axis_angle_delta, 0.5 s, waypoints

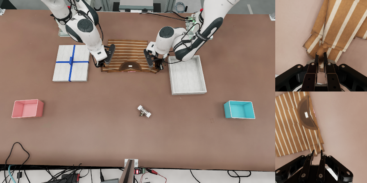R 355 -208 78, -1 2 -100, 96 -26 -2, 27. L 346 163 26, 0 0 -100, -95 -32 0, 12. Camera 837 30 933, -31 0 -95, -2 100 0

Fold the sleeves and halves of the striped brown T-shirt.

right position: 0.4 -0.3 -0.1; rotation: -0.79 -0.54 0.28 1.5; gripper: 2.8
left position: 0.0 0.0 0.0; gripper: 0.0
